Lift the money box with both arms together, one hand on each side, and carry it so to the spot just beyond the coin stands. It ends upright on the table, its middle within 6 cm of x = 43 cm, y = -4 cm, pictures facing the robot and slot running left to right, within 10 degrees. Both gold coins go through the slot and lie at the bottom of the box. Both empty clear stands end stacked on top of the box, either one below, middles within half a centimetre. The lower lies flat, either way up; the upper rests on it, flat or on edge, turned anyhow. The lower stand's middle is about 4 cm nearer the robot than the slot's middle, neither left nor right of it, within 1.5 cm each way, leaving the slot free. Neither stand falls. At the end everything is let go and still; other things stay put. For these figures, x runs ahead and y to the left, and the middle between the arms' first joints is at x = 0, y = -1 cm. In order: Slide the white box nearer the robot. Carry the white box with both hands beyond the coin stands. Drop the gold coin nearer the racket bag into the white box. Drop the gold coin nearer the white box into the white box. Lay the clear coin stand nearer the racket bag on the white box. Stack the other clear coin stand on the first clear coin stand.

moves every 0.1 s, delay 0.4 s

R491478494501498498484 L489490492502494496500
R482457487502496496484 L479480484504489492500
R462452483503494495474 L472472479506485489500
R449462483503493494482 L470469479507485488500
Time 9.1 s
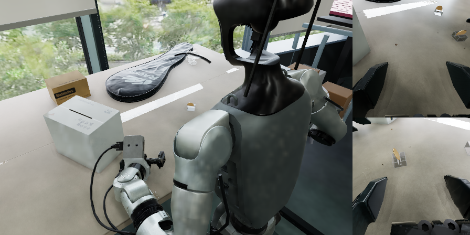C537 R531627408407536497502514599082e597598373 L479624375516534593598484489082e498603297

R440479485502493493475 L469468478507484488500
R440493485500494491483 L469469477506484488500
R439501486500495490476 L469469477506484488500
R438504486500495490484 L469470477506484488500
R439506489501495489480 L468471481506483488500
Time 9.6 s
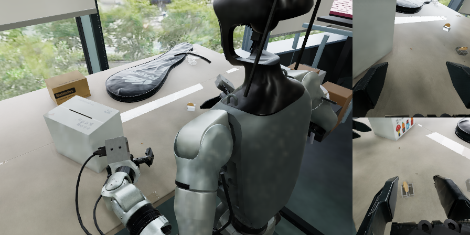C537 R516611405409540493496507600046e593598383 L469616368503527596596472505082e500601294

R438506491502495489487 L466474484506482487500
R438507494503496489488 L466478497506483487500
R437508496504496490495 L466483507506483486500
R436509498504496491500 L467489518505483486500
R434508498505496493500 L468494524505484486500
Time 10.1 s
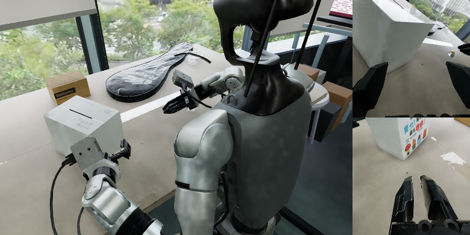C537 R487607399414548485486506599008e562600400 L456604360483519597586455524082e499600293

R457507501504498496500 L480499517503490491500
R482505504503500498500 L492504507500496494500
R497500505 L499504500
R497494501
R496493501
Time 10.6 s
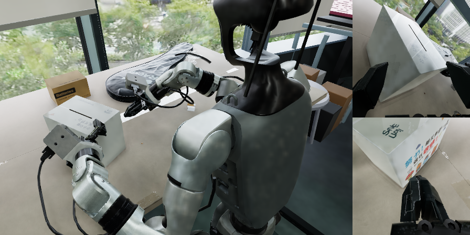C537 R459609395422559480479505598000e536589401 L441597366463515592569438538082e490603301

R496493501
R497494501
R498495499
R499497499
R499497499
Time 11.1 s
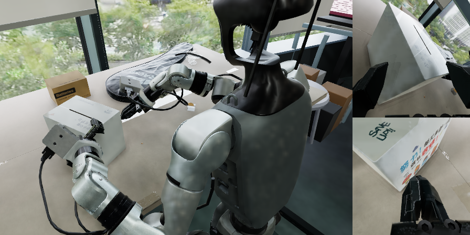C537 R457611396423561481480504598000e533587400 L440598367461517591565436540082e489604303

R499498499
hold
hold
hold
R497500493500499500500 L498504511
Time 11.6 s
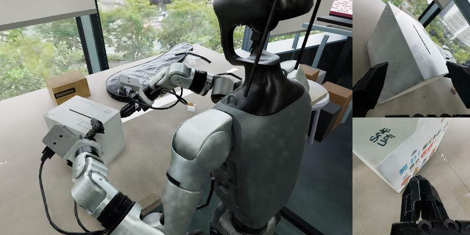C537 R456610396422560482479503598000e533586400 L441598367462517591565436540082e489604303

R494501486500497500500 L497508522
R492498479498495501500 L503508525501502500500
R492495476496493502500 L511506522502506498500
R491490474494492504500 L518501519504510497500
R489484467493490506500 L525497521505514496500
R494482464493497507500 L524495520505514497500
R499480461493504507500 L524493520504514497500
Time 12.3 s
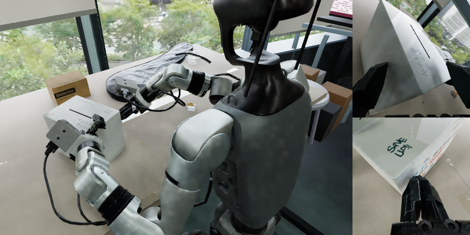C537 R455609392422560479476503597000e531586398 L440599373462516591565435539082e488605307

R505478457494502508500 L524493521504514497500
R507477456495496508500 L525493521505514497500
R507478455496493509500 L525495521505516497500
R506480454495492509500 L524497519504518497500
R505482454495491509500 L523498518504521497500
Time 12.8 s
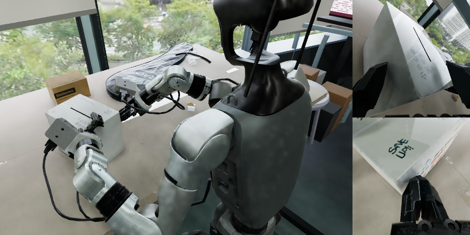C537 R455609390421559487486503599000e531589395 L438599375461516591565434539082e486605308

R504482455496489508500 L522499517504522497500
R501483457497487508500 L521500516503522497500
R499484459497487508500 L522501515503522496500
R497485463497488508500 L523503513503526495500
R496485466497489508500 L525502512503530495500
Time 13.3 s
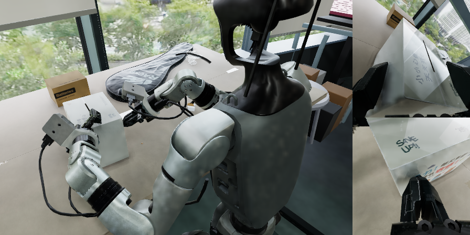C537 R461608382419558490489502599000e533595390 L437597377469515594567434533082e482603310

R495485469497490508500 L525503511503533495500
R495486473498492508500 L524504510503533494500
R493486478498494509500 L523505509502533494500
R492486482499495509500 L521507507501532495500
R491486487499497508500e499498502 L519509504499524495500
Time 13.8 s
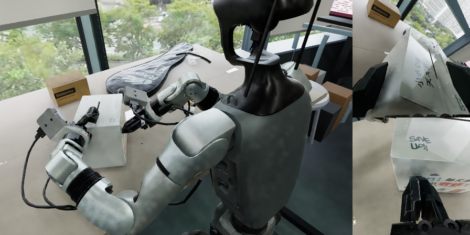C537 R463607375419557484480500598000e533597389 L437597380493514599575435514082e474595311

R492486490499498508500e498497503 L516511501498517495500
R493492494499500506500 L512512497498509496500
R494498499500502504500 L508511496499505497500
R497503497499501502500 L503511495498502498500
R499506496498500500500 L499509496498501500500
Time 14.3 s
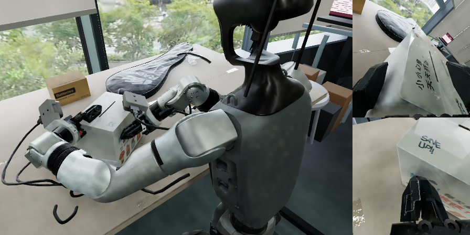C537 R463607369420556477473500596000e533597388 L441597384529513595575435486082e466585321

R505505493498499499500 L493504495498500501500
R512507491498498497500 L485502493498499502500
R523504497498499497500 L481500486498492502500
R531500502 L480499481499487502500
R530499527498500502500 L483496465500482501500
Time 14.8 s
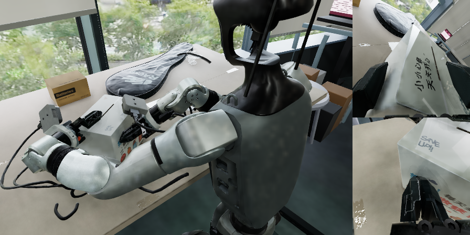C537 R463608367420555476472500596000e534597389 L440599382532514594574435485082e465585321

R525499547497499506500 L482488454503479502500
R520498560496499508500 L491490457501479510476
R516494555494498510500 L500491470500482517476
R512494557494499511500 L510490484498487525460e534505457
R510496562495500511500 L512488492496489531465e534505465
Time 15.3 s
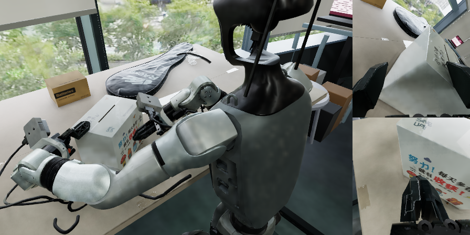C537 R472609373420555477472501596000e541600392 L433603371515519597575434502082e468585314

R486495555496501511500 L515491499495490533460
R464496546496502511500 L515492502494490533470
R445498532496502510500 L513494507491489534485
R441503525496503508500 L514495512490489534500
R464507516497503503500 L509494510493493523500
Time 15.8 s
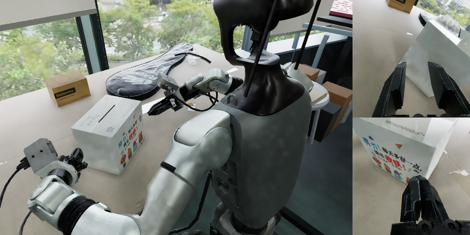C537 R478608399414542473471502596000e557595405 L437607357484528595586456527023e482588294

R489511513499503499500 L504496505496497512500
R503508509 L499498500498499505500
R502503504 L499500498
R501502503 L499499498
R501501503 L499499498
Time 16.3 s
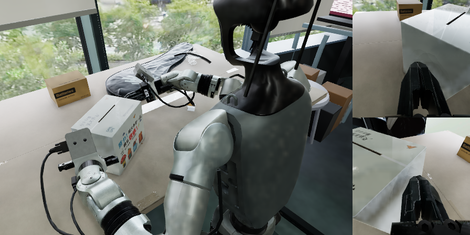C537 R457605409408528471471503596000e540589403 L443606361461527588591495542000e492593289

R501501502
hold
hold
hold
hold
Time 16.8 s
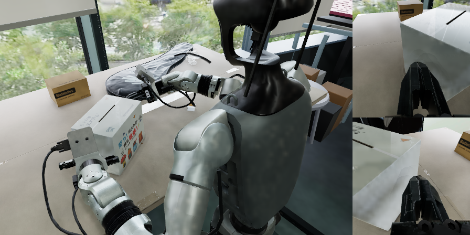C537 R458606411408529473472503596000e540589403 L443606361460527587591498542000e492592289

hold
R503499494500503500500 L502499507500503499500
R506498488500507500500 L504498515500506499500
R503495477498502502500 L508497518501508499500
R497491470496495503500 L512498516503508497500
R493490469495491504500 L514496513504507497500
R493489465493488504500 L515493514505508497500
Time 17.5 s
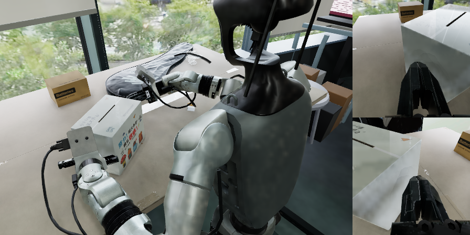C537 R458607410408530475475502597000e541590403 L443605362460526588591500541000e492592289

R492483467494488505500 L515486513505508498500
R492476467494488507500 L514480513506508499500
R495463467495489507500 L514468513505509500500
R497451467495490507500 L513457513505510500500
R506449474496492506500 L518455522505513500500
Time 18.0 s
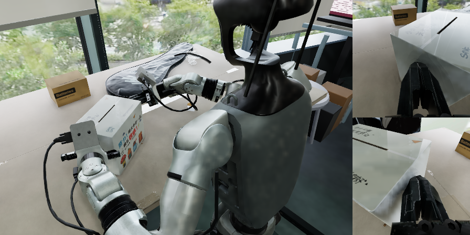C537 R458606406407529477476503597000e543593403 L444604365465525590593499537000e489592291

R514454481495495505500 L524459530505515499500
R526466493495499505500 L531470544505519498500
R534476500495502505500 L535480551505522497500
R537483504495503506500 L539490557504523496500
R534482505496503507500 L540497556503522495500
